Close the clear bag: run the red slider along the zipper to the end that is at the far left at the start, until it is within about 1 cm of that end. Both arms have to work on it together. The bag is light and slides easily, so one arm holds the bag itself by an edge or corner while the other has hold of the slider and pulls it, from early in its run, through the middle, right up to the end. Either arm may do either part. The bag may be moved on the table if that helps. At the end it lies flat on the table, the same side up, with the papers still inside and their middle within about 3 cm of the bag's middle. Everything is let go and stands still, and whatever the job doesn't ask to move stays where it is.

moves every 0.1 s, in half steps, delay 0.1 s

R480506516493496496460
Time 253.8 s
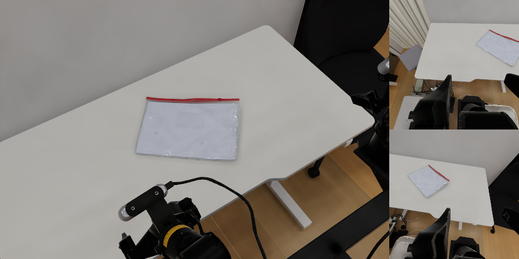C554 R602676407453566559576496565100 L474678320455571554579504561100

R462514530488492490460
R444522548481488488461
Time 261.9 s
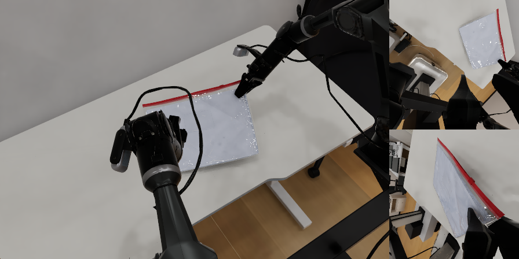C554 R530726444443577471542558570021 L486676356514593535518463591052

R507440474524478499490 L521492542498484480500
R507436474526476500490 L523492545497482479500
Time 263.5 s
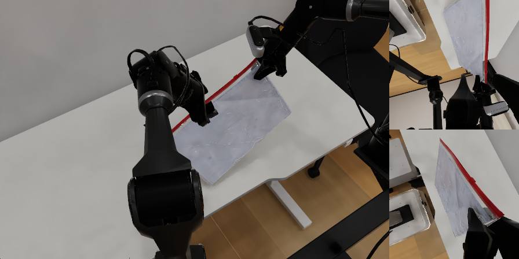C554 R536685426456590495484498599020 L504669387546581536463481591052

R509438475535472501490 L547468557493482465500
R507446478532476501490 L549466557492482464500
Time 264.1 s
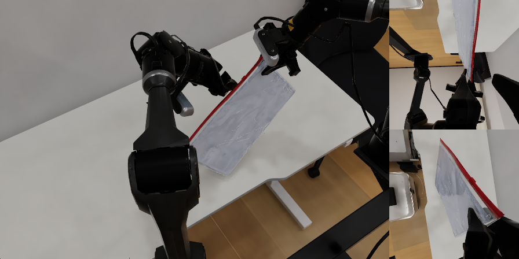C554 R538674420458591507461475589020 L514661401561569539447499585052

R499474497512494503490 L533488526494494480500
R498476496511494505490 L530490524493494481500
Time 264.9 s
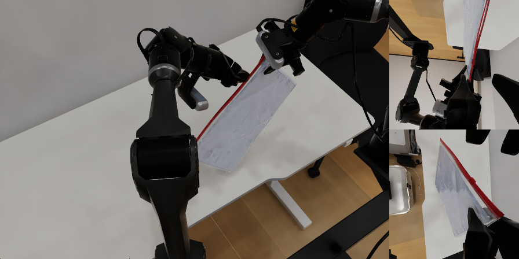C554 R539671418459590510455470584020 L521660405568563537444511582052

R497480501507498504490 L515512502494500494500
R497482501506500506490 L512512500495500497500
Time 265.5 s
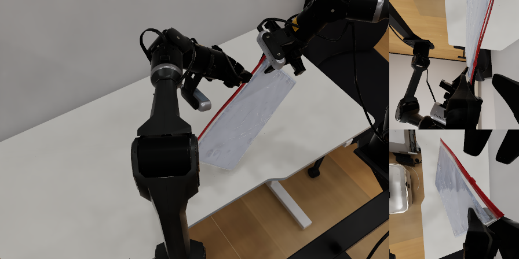C554 R539670418458590511454469583020 L523661405569563536445513583052

R496486502 L506506501
R496486502 L506506501
R496486502 L506506501
R496488502 L506506501
R496492502 L504506500
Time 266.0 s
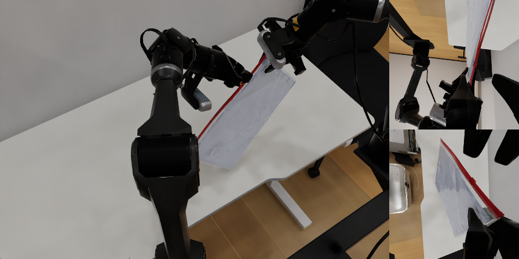C554 R539669418458590512454468583020 L523661405569563536445513582052

R496494502 L503504502
R496496502
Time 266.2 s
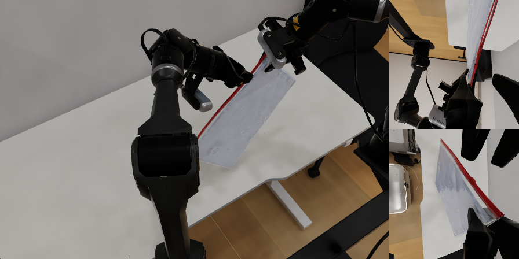C554 R539669418457590512454467583020 L523662405569563536445514582052

R496496502
R497496501
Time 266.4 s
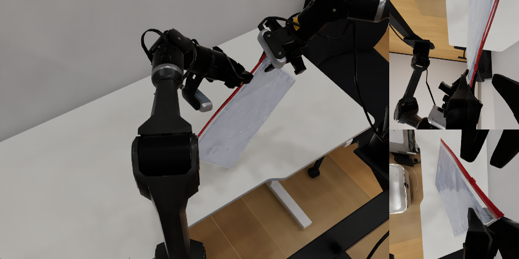C554 R539669418457590512454467583020 L523662405569563536445514582052

R497496501
R497496501
R496496502
R496498502
R497498501
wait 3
L505512503503502507495
L509524508506502513495
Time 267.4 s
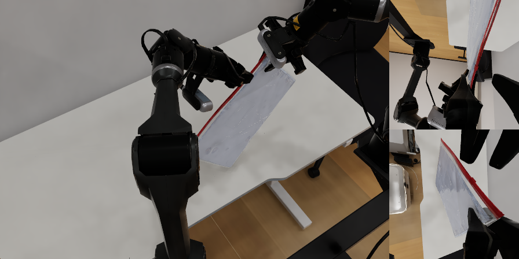C554 R539668418457589512455467583020 L524662406569563536445515582051

L516536512506504513490
L518544513506504513490
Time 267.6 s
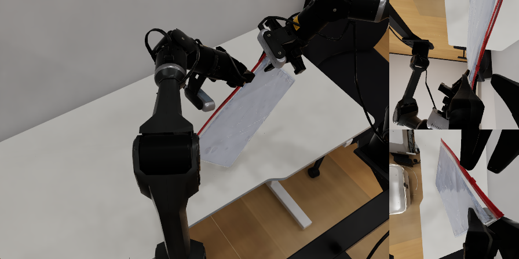C554 R539668418457589512455467583020 L525663406569563536445513582048

L514538511503504511490
L512530507502502508490
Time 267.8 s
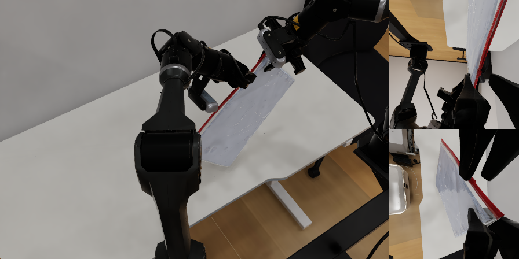C554 R538668418457589512455466583020 L526666408567564537445511583040

L503518502501502506490
L498510499500502504490
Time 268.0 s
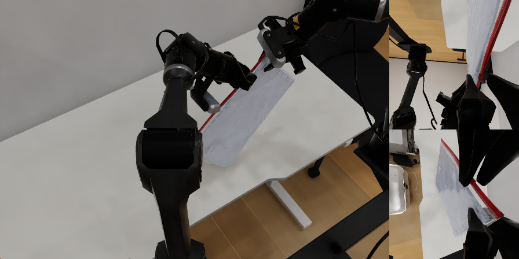C554 R538668418456589513455466583020 L528668409566565537445509583031

L497508498500502504490
L497508498501502503490
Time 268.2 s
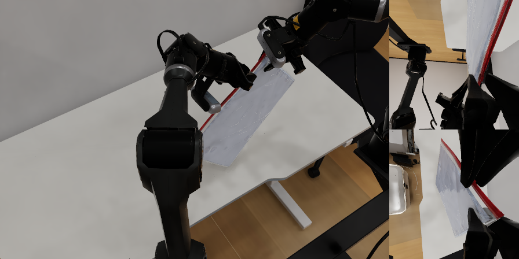C554 R538668418456589513455466583020 L528668409566565537445509583023

L497506498501502503490
L497506498501502503493
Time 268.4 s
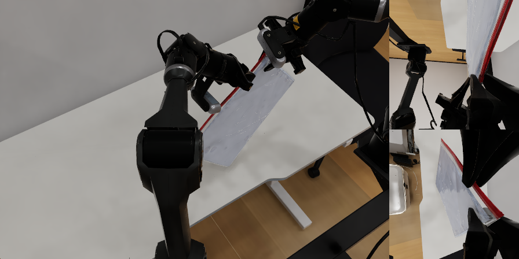C554 R538668418456589513455466583020 L528669409566565537445509583018

L497506498
L497506498
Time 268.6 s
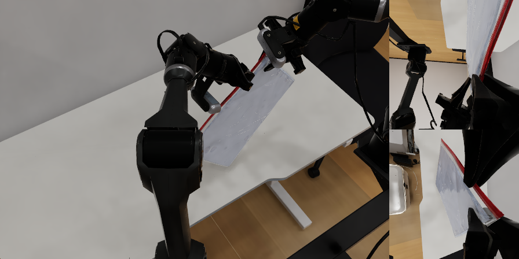C554 R538668418456589513455466583020 L528669409566565537445509583012

L498506496
L496506495
L498506496501502503495
L498506496501502503495
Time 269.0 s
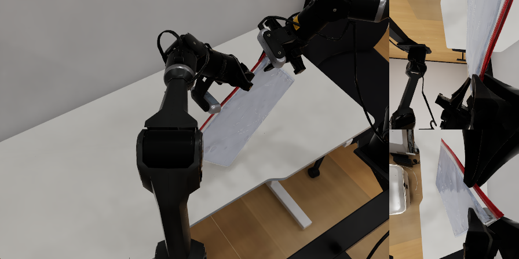C554 R538668418456589512455466583020 L528669409566565537445509583009

L499506494499502502495
L499504494499502502495
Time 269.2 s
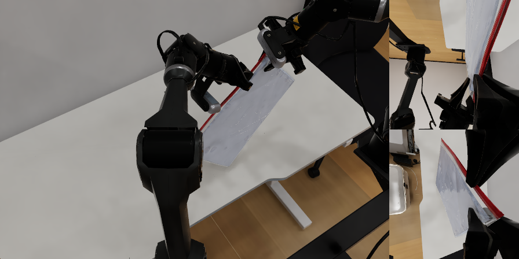C554 R538668418456589512455466583020 L528669409566565538444508583006

L499504494
L499504494
L499506494499502502505
L499506494
L491514487498504503500
L483522482500504504500
L464540470499506506500
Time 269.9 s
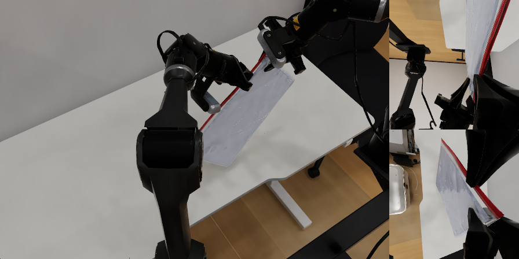C554 R539668418457589512455466583020 L528669409566565538445508583005

L447552460499506509500
L457542466499506509500
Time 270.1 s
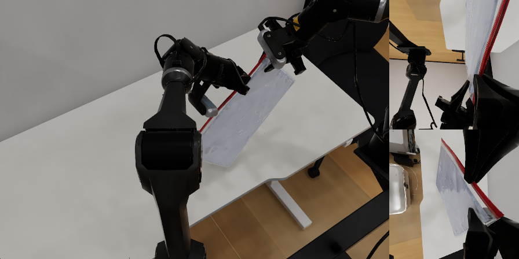C554 R539669418457589512454467583020 L526672407566566537445508583005

L453546466499506509500
L446552462499504509500
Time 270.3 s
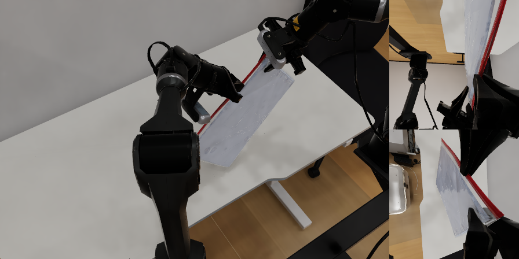C554 R538668417457589512454466582020 L522675405565567537446507584005

L440558456496504510500
L437562454495502508500
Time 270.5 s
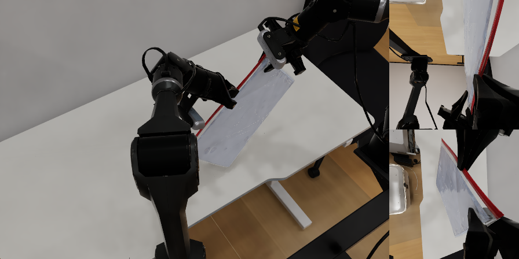C554 R538668417457589512454466582020 L520677403565567536446506584005

L435562452496500507500
L438560452495500504500
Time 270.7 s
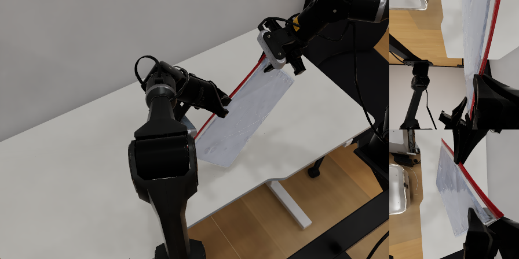C554 R538668417457589512454466582020 L515682400564569536446506584005

L438560452493496503500
L438560449493494500500
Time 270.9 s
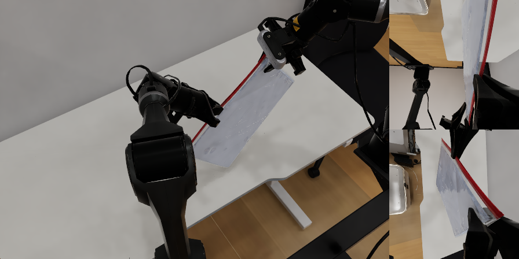C554 R538668417456589512454467582020 L509688396563569535446506584005

L439558450491490499500
R501500503 L440558448490490496500
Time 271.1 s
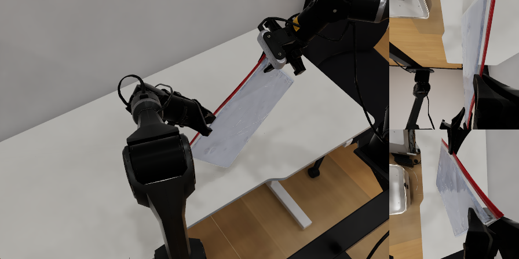C554 R538668417456589512454467582020 L506691394562570535446507584005

R501500506 L441558447490490496500
R502500504 L444558446490490496500
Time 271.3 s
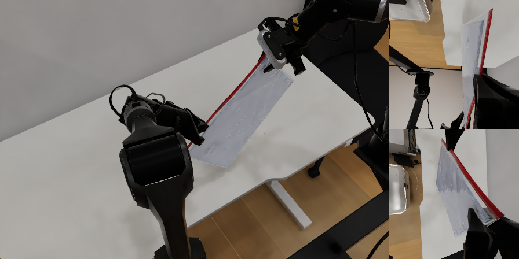C554 R538668417456589512454466582020 L500696389562570535444507583005

R504502505 L447560445487488494500
R504504505 L449560447486486492500
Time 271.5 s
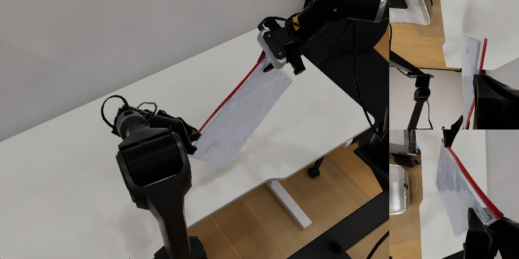C554 R538668417456589511453466582020 L496700386561570536443508582005

R504504505 L454554450488488493500
R504504505 L463544458490490494500
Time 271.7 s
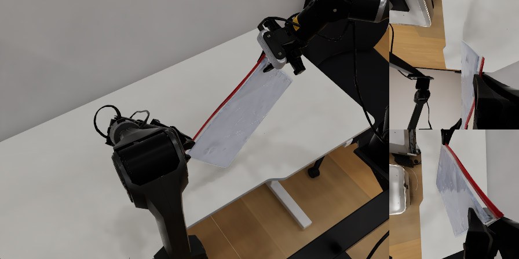C554 R538668417456589511453466582020 L492705382561571536442509581005

R506504506 L474534467492490495500
R506504506 L479526473492492495500
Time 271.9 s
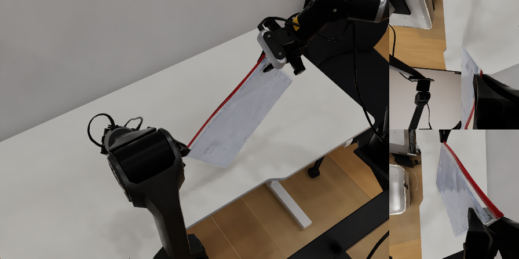C554 R538668417456589511453466582020 L490707379561571536442510581006

R505502508 L481522478492492495500
R505502508 L479524477490492496500
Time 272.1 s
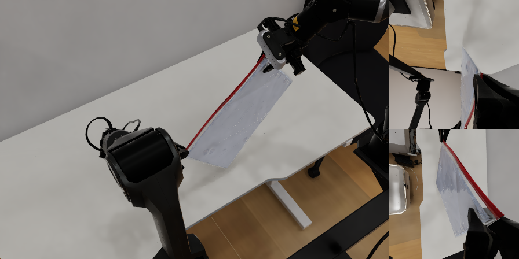C554 R538668416456589511453467582020 L489708379562570536442510581006

R506502509 L481524478491492499500
R506500509 L481522481491492499500
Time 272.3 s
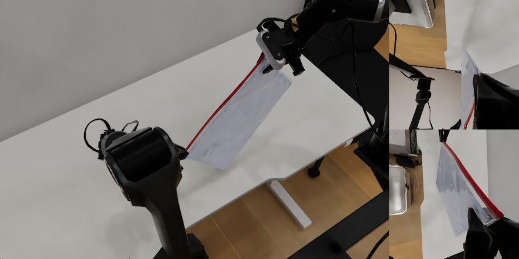C554 R537668416456589510453467582020 L489708378563569536442511581006

R508498510 L482520484491492499519
R508498510 L482520484490492501519
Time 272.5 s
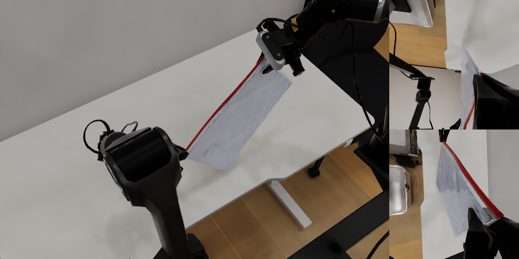C554 R537669416456589510453467582020 L489708378563568537442511580006

R506498509 L486518484492494502511
L496508491
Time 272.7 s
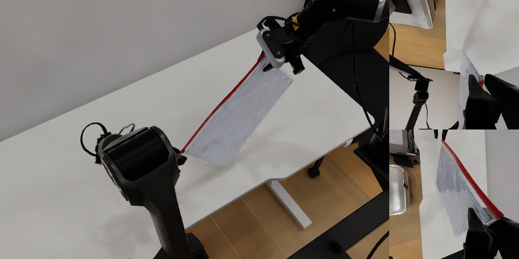C554 R538668418456589512455466583020 L487710377562570537439513578023

R502502497 L500504493
R503502495 L500504493
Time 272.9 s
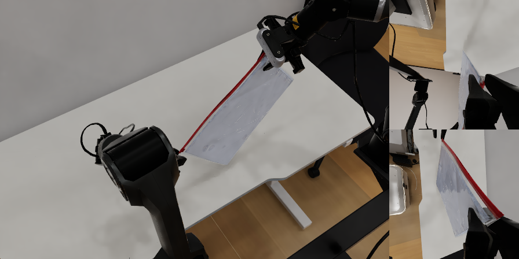C554 R538668418456589513455466583020 L486711377561570537439513578023

R503502495 L488494485497500498517
R503502495 L478484479497500498517
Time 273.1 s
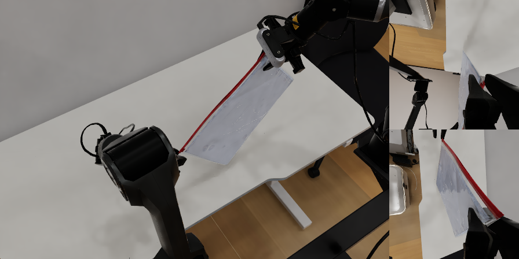C554 R538668418456589513455466583020 L486711377561570537438513578028

R503502495 L470480472499500497518
R503502495 L470478472500500496511
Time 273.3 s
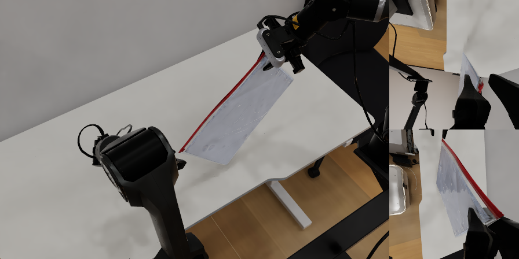C554 R538668418456589513455466583020 L485711376561571536438514577039

R503504495 L474480474503502495505
R502504497 L481482478505504496500
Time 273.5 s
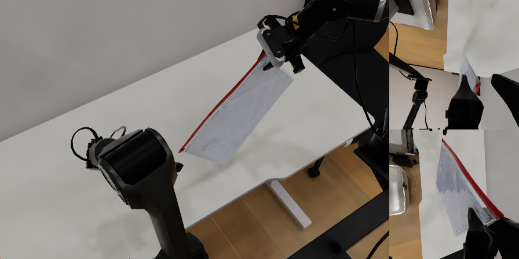C554 R538668418456589513455466583020 L482710373561570537437516576049

R502504497 L483484482507504497500
R502506497 L490486486504504498500
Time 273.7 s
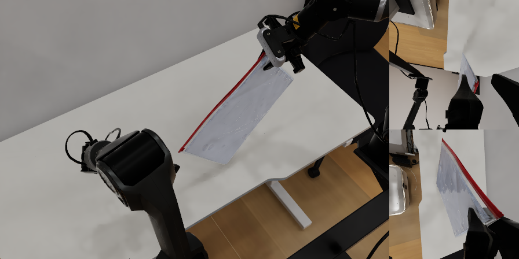C554 R538668418456589513455466583020 L480709372562569537437515576050

R502506497 L490486486504504498500
R502504497 L490488486504504498500
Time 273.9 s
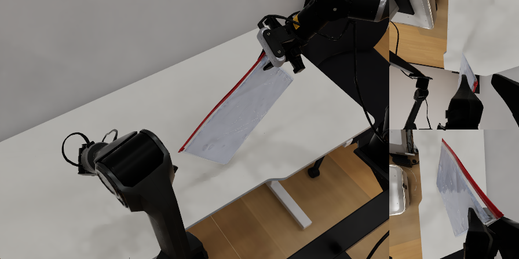C554 R538668418456589513455466583020 L479709371562569538437515576050

R502504497 L488488485505504496500
R502504497 L490490486505504496500
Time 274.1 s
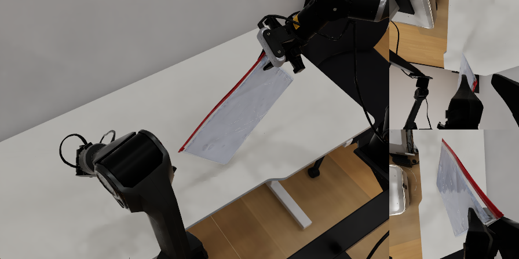C554 R538668418456589513455466583020 L478708370563568538437515576050

R502506497 L493492489
R502506497 L498494492
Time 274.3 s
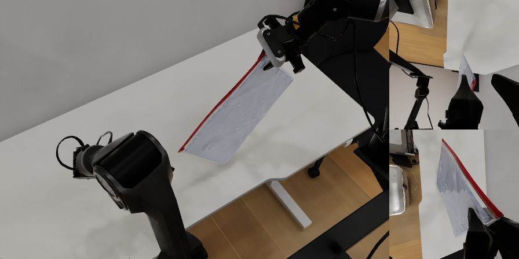C554 R538668418456589513455466583020 L477708370563567539437514576050

R502504497 L501494494
R502504497 L501494494
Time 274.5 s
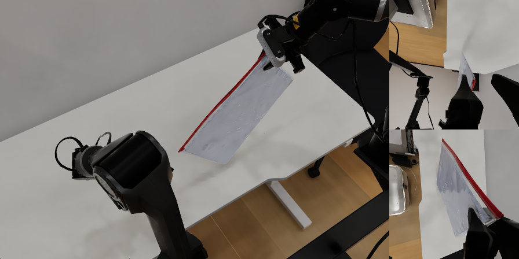C554 R538668418456589513455466583020 L477708370563567540437514577050

R502504497 L501494494
R502504497 L501496494
R502504497 L501496494
R502504497 L501496494
R502504497 L501496494
R502504497 L501496494
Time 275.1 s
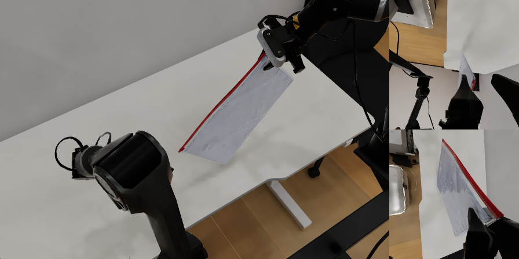C554 R538668418456589513455466583020 L477707370563567539437514577050

L500496496
hold
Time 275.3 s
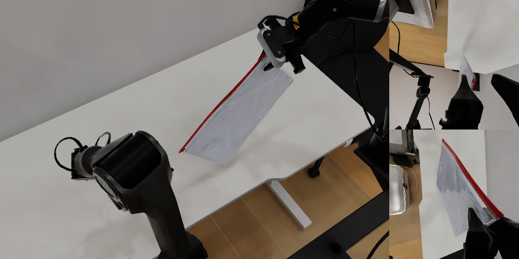C554 R538668418456589513455466583020 L477707369564567539438514577050

hold
hold
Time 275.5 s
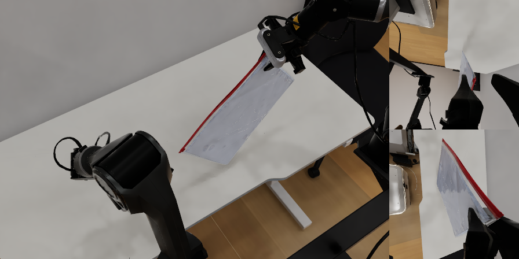C554 R538668418456589513455466583019 L477707369564566539438514577050

hold
R499504506493506500490
R497508512486512500490
R493514522476520501490
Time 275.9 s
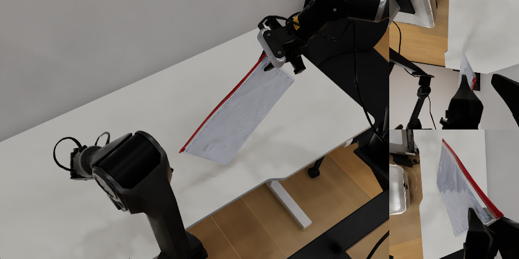C554 R539668418457589512456467584019 L477707369564566539438514577050

R487520528468528501490
R484526530463530503490
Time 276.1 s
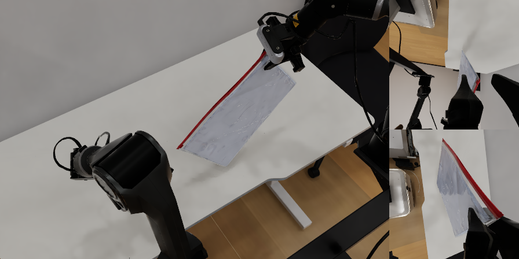C554 R539669420457590509461472588019 L477707369564566539438514578050

R484528530460532503490
R484530530458534502490
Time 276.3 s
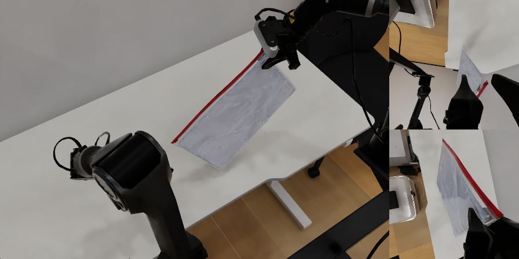C554 R538671423457590505468480593019 L477707369564566539438514578050

R484530530458534502490
R484534530458534502490
